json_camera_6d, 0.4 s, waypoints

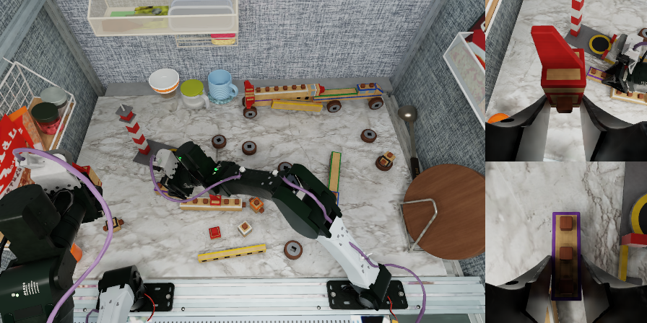R -221 83 922, -81 16 56, 21 -82 54, 32. L -327 62 633, -16 -56 81, 98 -17 7, 31. Camera 859, -2 -54 -84
{"right": {"position": [-0.221, 0.083, 0.922], "rotation": [-0.541, -0.556, -0.631, 0.210, -0.816, 0.539], "gripper": 0.032}, "left": {"position": [-0.327, 0.062, 0.633], "rotation": [-0.099, -0.810, -0.577, 0.982, -0.172, 0.072], "gripper": 0.031}}

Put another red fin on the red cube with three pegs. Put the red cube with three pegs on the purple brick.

{"right": {"position": [-0.212, 0.068, 0.914], "rotation": [-0.505, -0.562, -0.655, 0.238, -0.820, 0.521], "gripper": 0.000}, "left": {"position": [-0.329, 0.052, 0.628], "rotation": [-0.087, -0.786, -0.613, 0.982, -0.171, 0.080], "gripper": 0.000}}
